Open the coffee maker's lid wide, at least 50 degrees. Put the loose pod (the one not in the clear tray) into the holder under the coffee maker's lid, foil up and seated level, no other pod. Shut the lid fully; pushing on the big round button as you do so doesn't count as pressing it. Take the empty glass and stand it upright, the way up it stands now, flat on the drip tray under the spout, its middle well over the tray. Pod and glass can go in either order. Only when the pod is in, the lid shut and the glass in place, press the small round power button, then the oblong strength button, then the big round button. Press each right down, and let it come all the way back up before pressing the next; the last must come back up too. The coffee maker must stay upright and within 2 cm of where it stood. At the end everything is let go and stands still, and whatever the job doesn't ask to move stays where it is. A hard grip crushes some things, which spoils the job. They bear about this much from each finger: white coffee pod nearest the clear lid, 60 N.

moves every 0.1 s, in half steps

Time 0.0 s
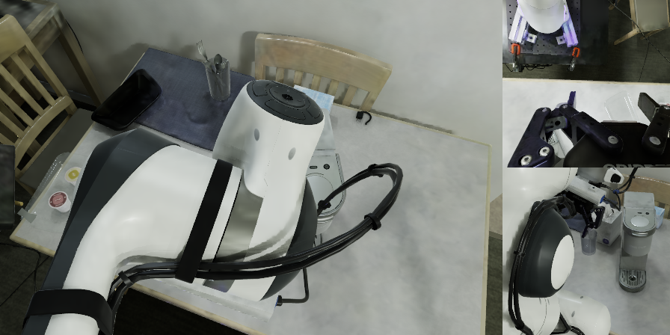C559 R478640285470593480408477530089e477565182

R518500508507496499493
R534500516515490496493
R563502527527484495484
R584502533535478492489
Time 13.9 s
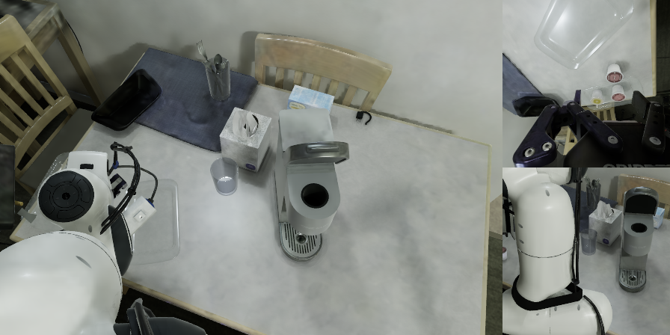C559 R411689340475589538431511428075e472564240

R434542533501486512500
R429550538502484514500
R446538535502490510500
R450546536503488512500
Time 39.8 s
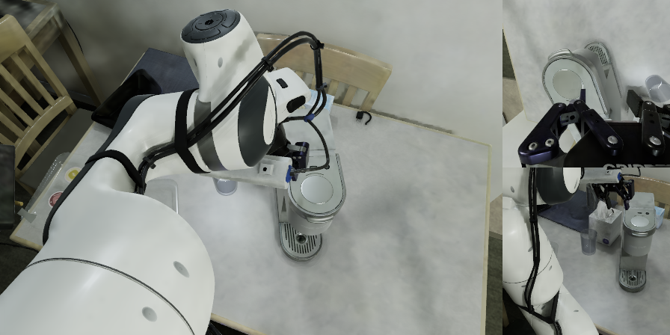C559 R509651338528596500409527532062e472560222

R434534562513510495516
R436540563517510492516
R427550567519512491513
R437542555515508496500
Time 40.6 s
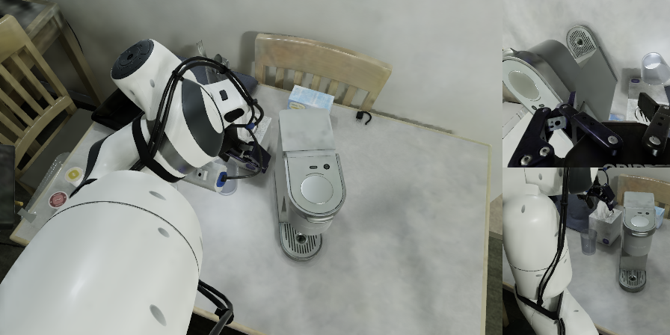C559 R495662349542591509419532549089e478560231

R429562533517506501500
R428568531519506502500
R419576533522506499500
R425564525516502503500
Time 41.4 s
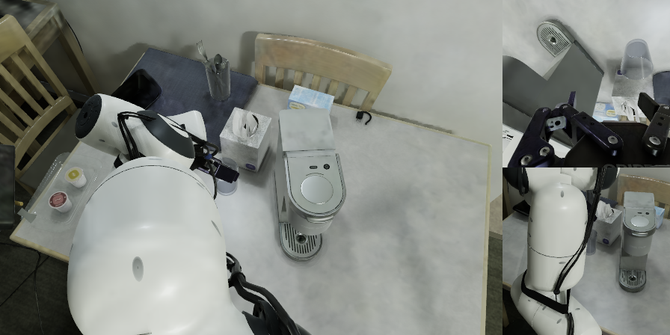C559 R481678356549584523426526562089e486564243

R426576512515502505500
R432578514519506502500
R426586516524506500500
R436572510515504500500
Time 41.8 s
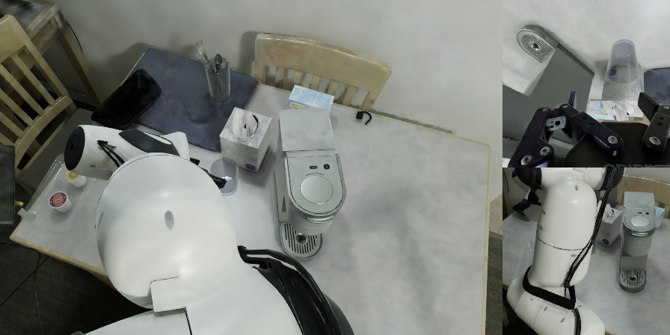C559 R474688358552580532429519568089e489568251

R433576511518506499500
R435578516523508498500
R436576519524508496500
R432582517528510493500
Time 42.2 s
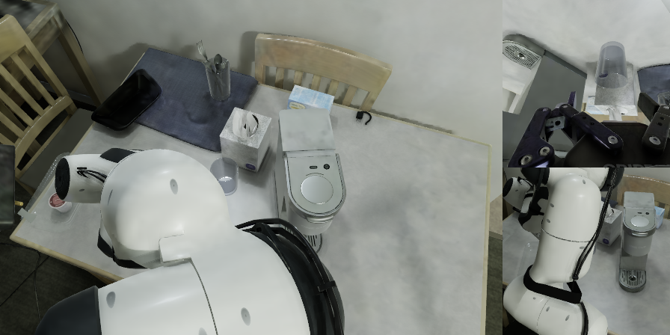C559 R468696360556572540433512573089e487573260

R433582520531514490500
R441572519533518487500
R445562514531522486500
R466558515523518489500
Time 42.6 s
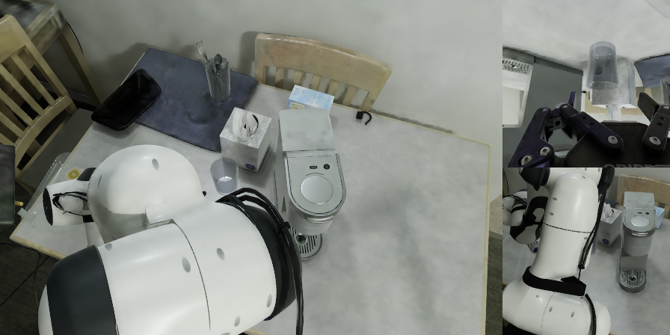C559 R464702362565560546440503580089e483581270

R486558520515514492500
R505560522504508495500
R513558519
R510554516
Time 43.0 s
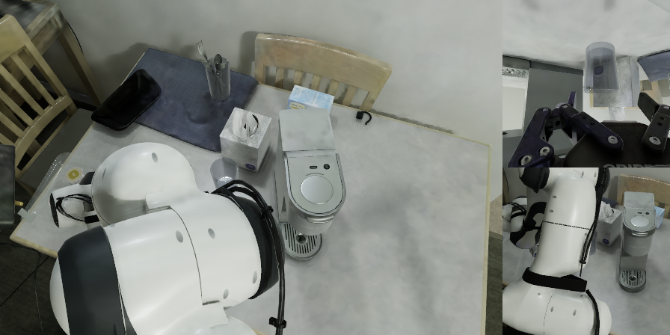C559 R466708366571553546446498584089e480588277

R503548508
R494544504495496502500
R487538499495496502500
R486538498492496503500
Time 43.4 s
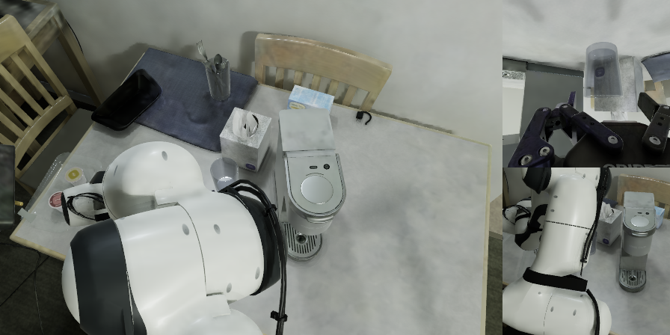C559 R469711368572552546447498585089e481590279

R487536499492496503500
R489538499492496503500
R489540499492496503500
R484538497492496503500
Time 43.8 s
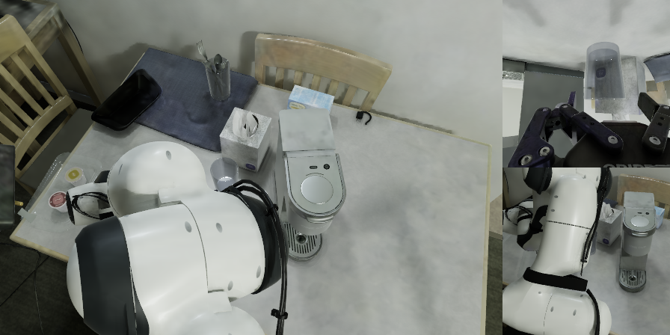C559 R471712369572552546447498585089e481591279

R480534495491494505500
R477530494491494505500
R475528493493494506500
R475528493493494506500
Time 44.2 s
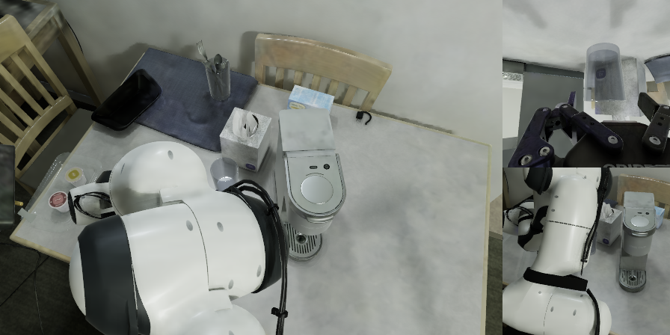C559 R471713370572552546447498585089e481592280

R476528491491494505500
R480524491492496503500
R485516493495498502500
R494508495
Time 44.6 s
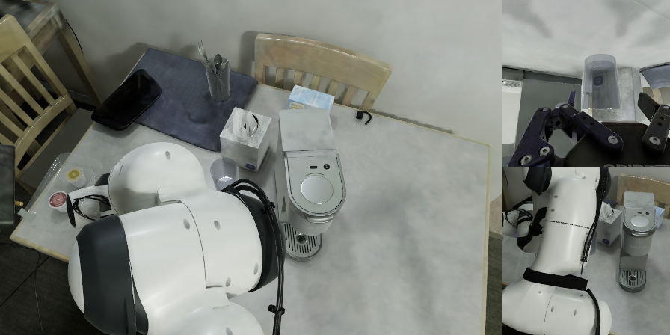C559 R468716369570554547445499584089e480593280

hold
hold
hold
hold
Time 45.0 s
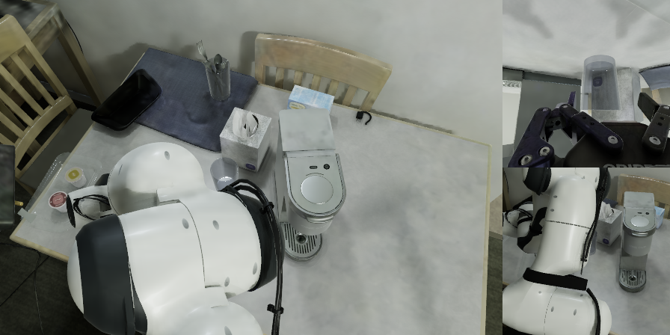C559 R468717369570555546445499584089e480593281

hold
hold
hold
hold
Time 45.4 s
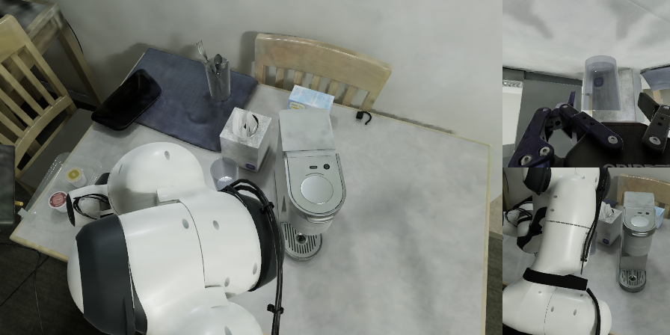C559 R468717369570555546446500584089e480593281

hold
R512502508
R524506515
R540512527
R548518534
R541516530
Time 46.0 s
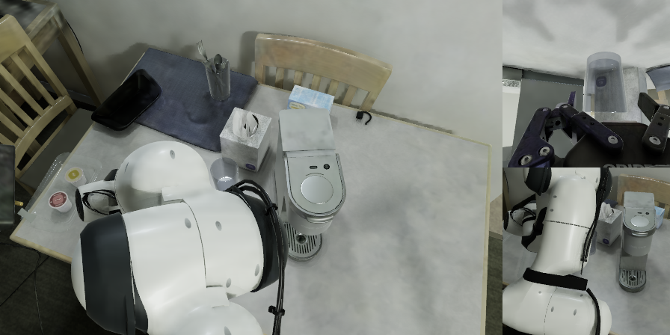C559 R472717371571555544447500585089e481593281

R537518530
R529518529
R524520529
R520518527
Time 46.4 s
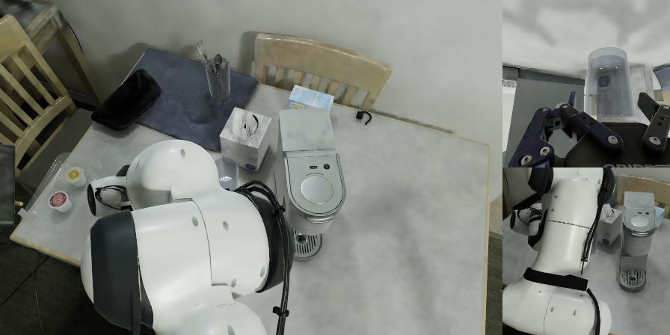C559 R478719374571555544447500585089e483594282

R519518525
R518516524
R518516524
R518514524
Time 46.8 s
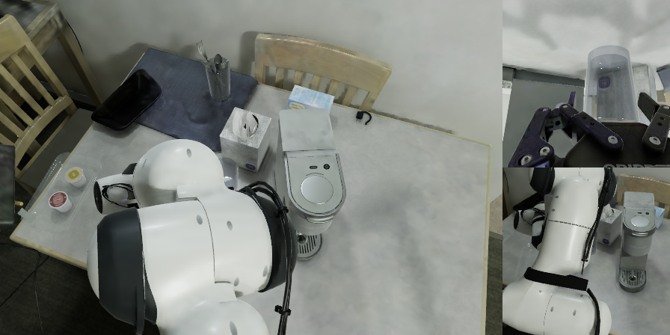C559 R480720376571555544447500585089e483596282

R515514520
R509512518
R505510513
R503510512501494498500
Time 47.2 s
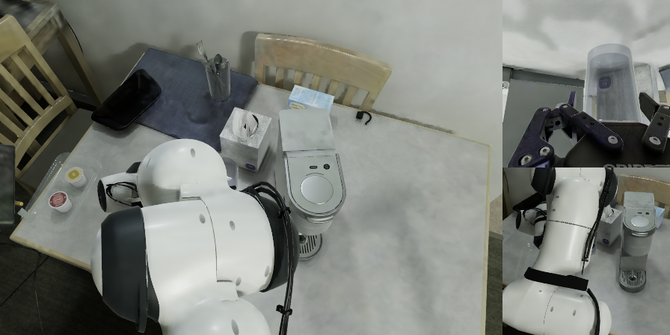C559 R482720376571556543447501585089e484596283

R501510512501494498500
R501508512503494499500
R503508508
R502506505
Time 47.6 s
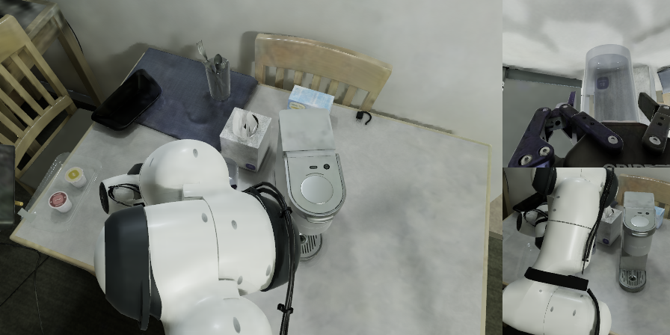C559 R482721378570555545445501584089e484597283

R501504503
hold
R496498500
R495498497
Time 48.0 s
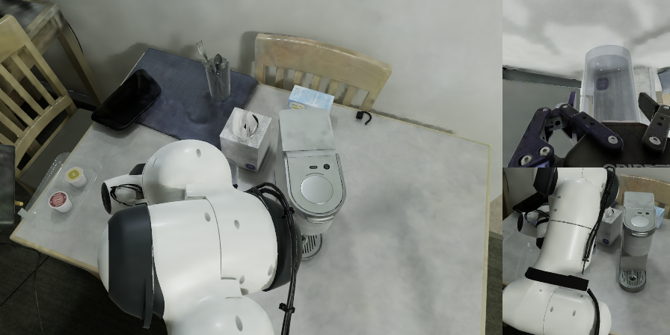C559 R482722378570555546445501583089e485597284

R496498498
hold
hold
R504500497
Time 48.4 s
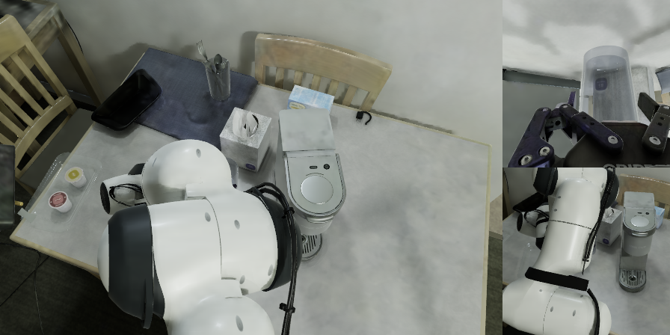C559 R482722378570555546445500584089e485597284

hold
hold
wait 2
R499498497498500499460
R501498498498500499460
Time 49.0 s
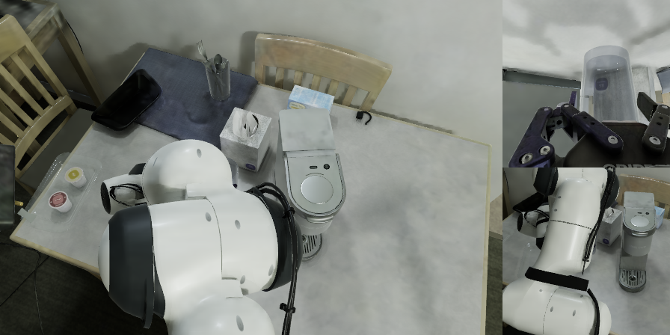C559 R482722378570555546445500584082e485597284

R501498498501500498460
R501498498499500497460
R501498498499500497460
R501498498499500497460
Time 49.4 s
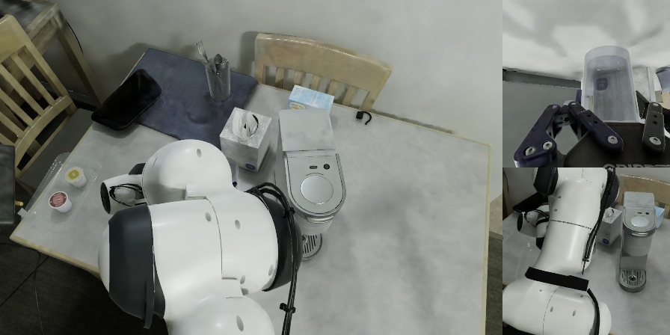C559 R482722378570555546445500584073e485597284

R501498498499500497460
hold
hold
hold
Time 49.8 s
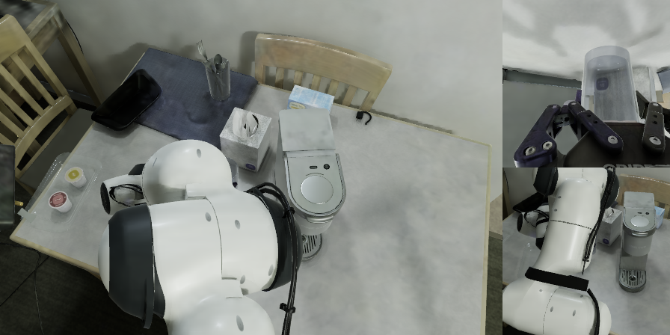C559 R482722378570555546445500584073e485597283

hold
R500480500
R500462500
R498426499498498504490
R499390497495494506490
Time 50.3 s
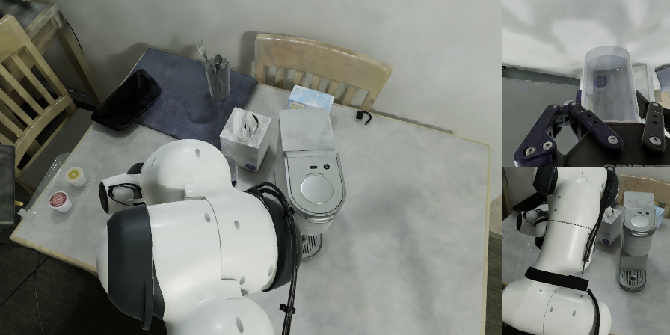C559 R481719379570555546445501583073e485595282

R501376487487486518490
R505376476480478528490
R515386458474472532490
R522394444471470533490
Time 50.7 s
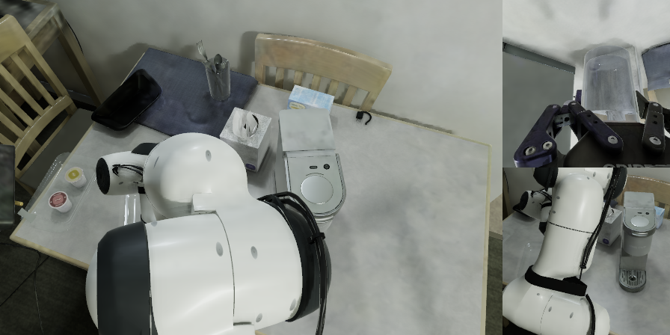C559 R480705378557567547436501577073e490583272

R521402430470468532490
R518406423470468530490
R516408419473466529490
R515410421476464528490
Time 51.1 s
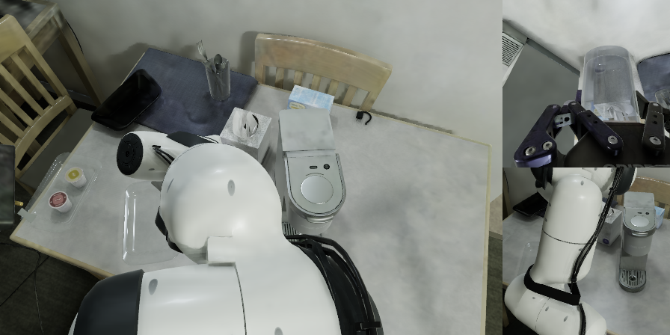C559 R483695369537583541424502565073e494571256

R514418427481464526490
R515424434488464525490
R514438442495466524490
R512448450503468521490
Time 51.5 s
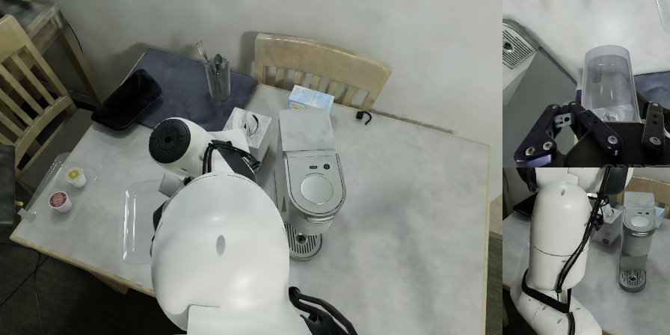C559 R483688360515592536413495550073e491564244

R510464454509472518490
R508476455515474516490
R510490450518480508490
R516498448518484504490
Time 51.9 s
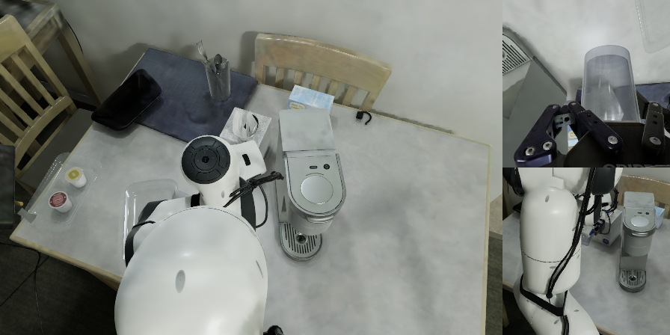C559 R481690353499592539409483537073e487562238

R522494457517490497490
R531500453515494492490
R537502449514494489490
R542504447512496488490
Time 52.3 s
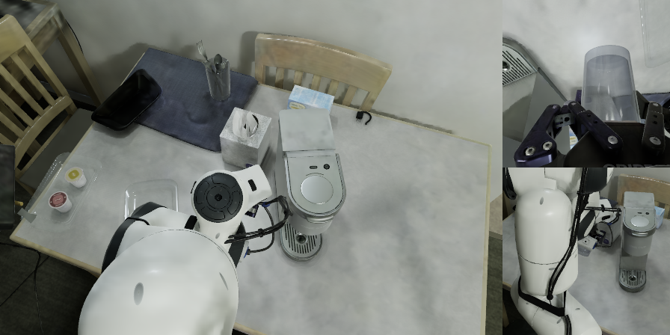C559 R483695343496591541407482531073e483561236

R551506442509496486490
R559506439506496483490
R564508437504496482490
R555496457507500485490
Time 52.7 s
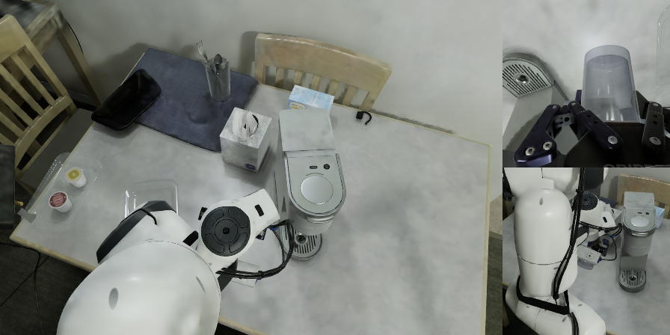C559 R488701332499592539405487527073e481561235

R560496457504498486490
R562496456502496486490
R573500448501496483490
R562494461502498486490
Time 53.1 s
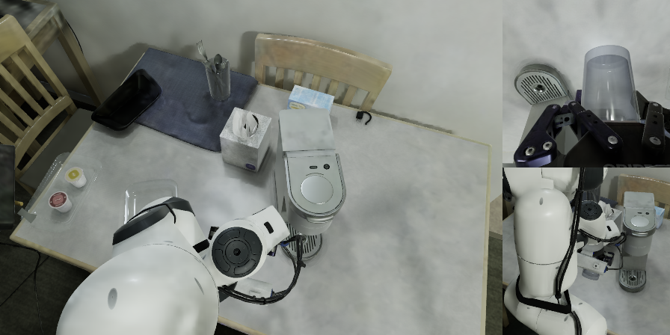C559 R494705324501593536403492523073e481561235

R568492459502496486490
R573490457500492485490
R584494448498490486490
R569488461501494489490
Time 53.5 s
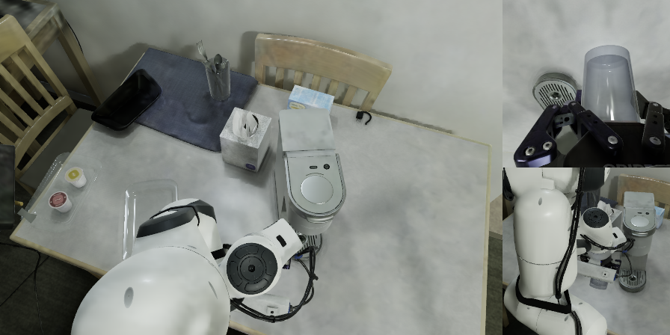C559 R501708316504594533402498517073e482561235

R574484464502490492490
R584480466504486495490
R596478465504482495490
R609474469510478498490
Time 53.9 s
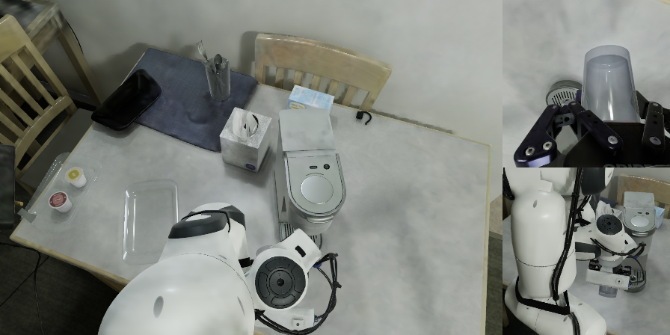C559 R510710309502595531400499507073e484561233

R614470478513472500490
R601468487515474500490
R601462501522472501490
R602458514527466504490
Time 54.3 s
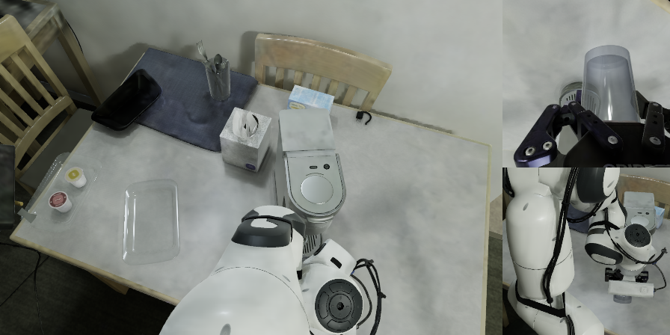C559 R522710306493593535401496491073e488560231

R602454528531462504490
R606452532535460505490
R601456534538462504490
R596462536538462504490
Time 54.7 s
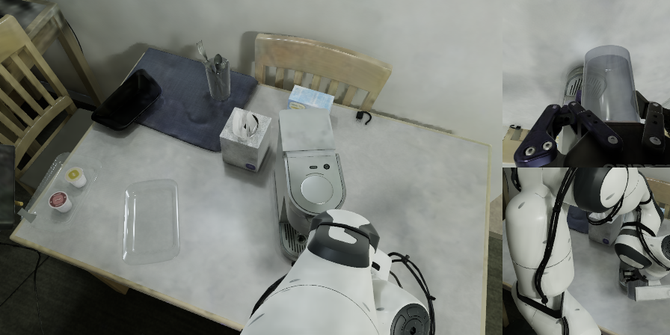C559 R533704309479585548405494468073e493560229

R586472533535462505490
R581478533534464507490
R572484531535464510490
R568488529536464512490
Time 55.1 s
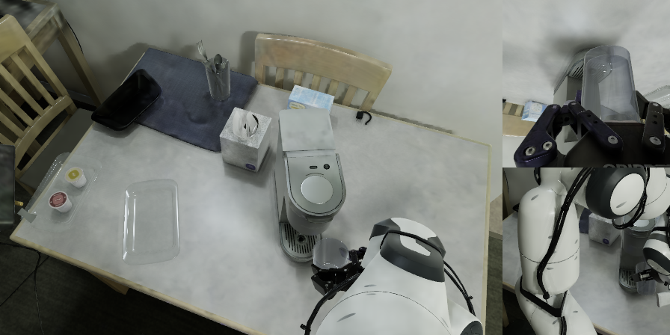C559 R539701313463574556414496449073e502562232

R559494525534466516490
R552498522534466518490
R530510534530470516490
R512520545526476514490
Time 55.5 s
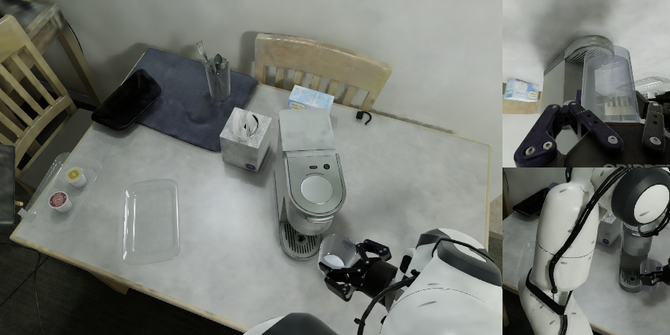C559 R541701316446560559425498434073e514568237

R491530558518484508490
R478532567511490505490
R473528573506498501490
R472522575
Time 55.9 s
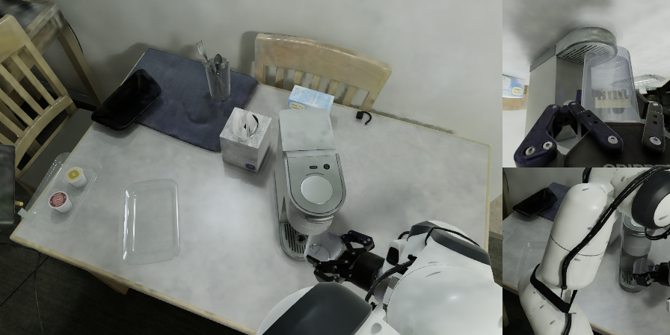C559 R533707323438554557430497428073e520573244

R489514561504506495490
R498512552503506495490
R506512545503508495490
R509510542503508495490e510508507
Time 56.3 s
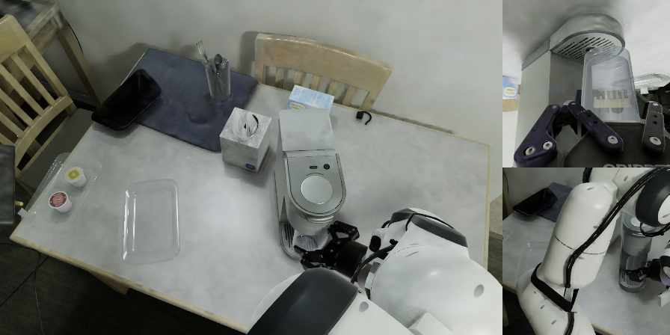C559 R527709329438553557431497427073e520575247

R511510538503508495490e511508505
R514508535503508495490
R524504529503510495490
R528502526503510495490
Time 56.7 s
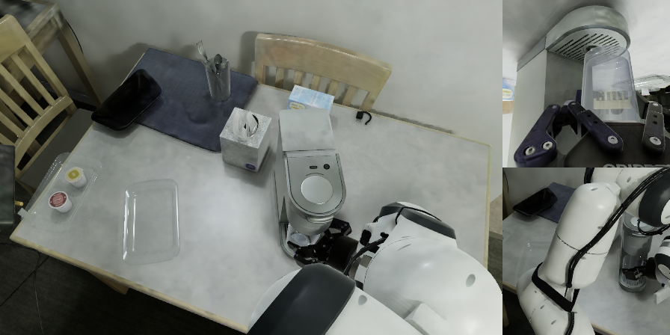C559 R524711332437554556432497427073e521576248

R526502525503510495490
R523502526503510495490
R520504527503508495490
R523502526503508495490
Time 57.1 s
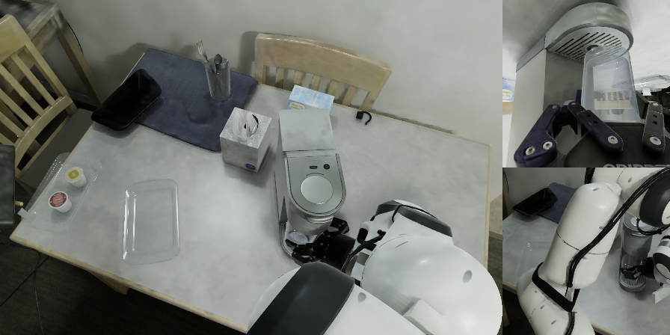C559 R523711333438554557431497427073e521576249

R527502523503508495490
R530500521503510495490
R531498519503510495490
R529498518503508495490
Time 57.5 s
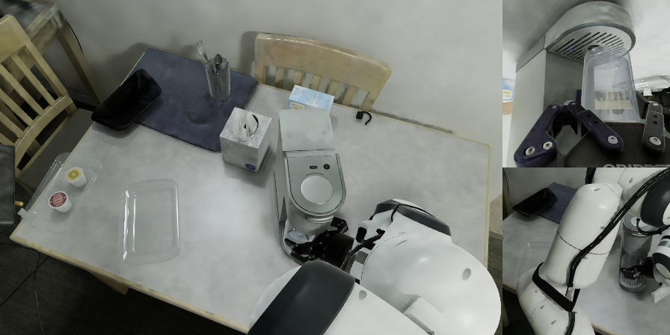C559 R523712334438554557431497428073e521576249

R530496516503508495490
R525496514503506495490
R515498509
R509500504
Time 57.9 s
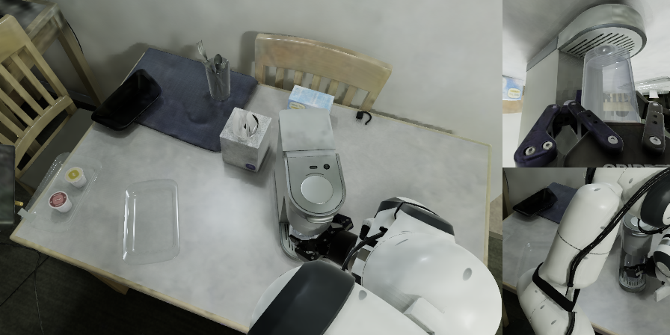C559 R527712336441555559429500430073e521576249

hold
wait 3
R498504499
R496510500
R495514502
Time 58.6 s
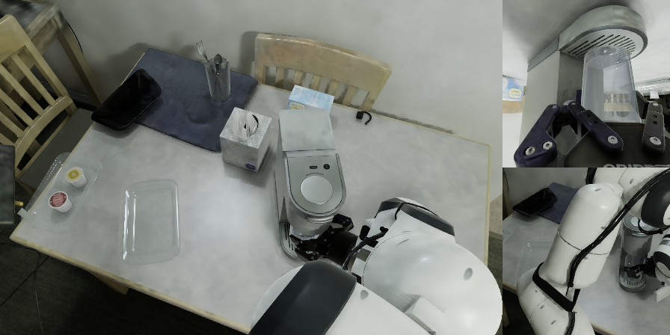C559 R527712336441555560429500430073e522577250

R495518502
R496520503
R499520502
R501522503
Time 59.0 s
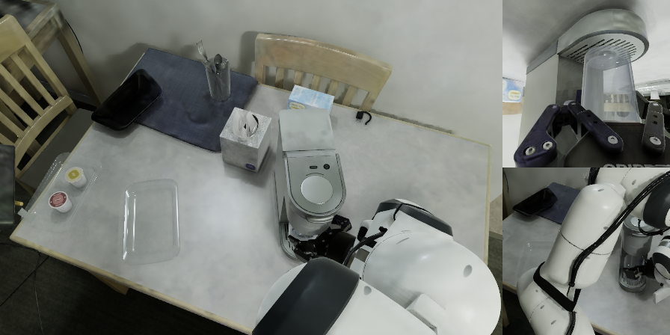C559 R526714337441554560429500430073e523578250

R500528500
R500500500
R500500500
hold
hold
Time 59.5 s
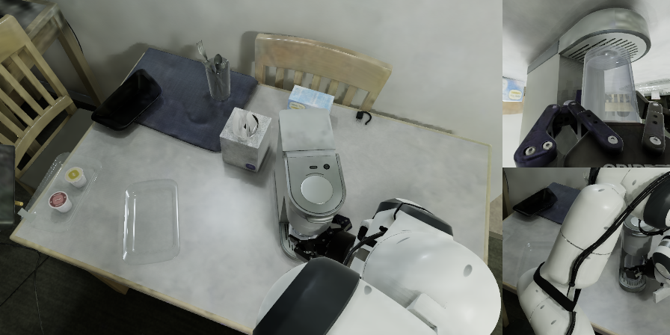C559 R526714337441554560428500430073e523578250

R498500499500500500516
R498500499500500500516
R511494485500500500516
R523490473500500500510
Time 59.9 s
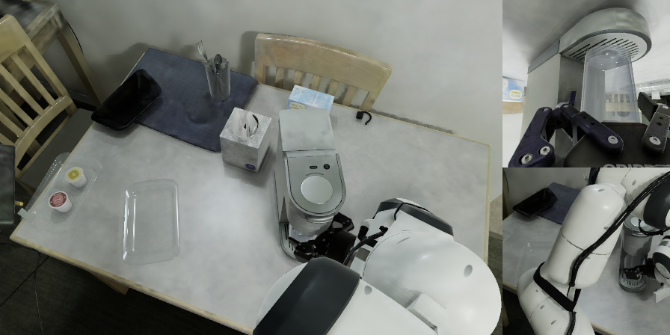C559 R527714337442554561428500430088e523578250

R542478453
R555468435
R546464435
R551438424497496501500
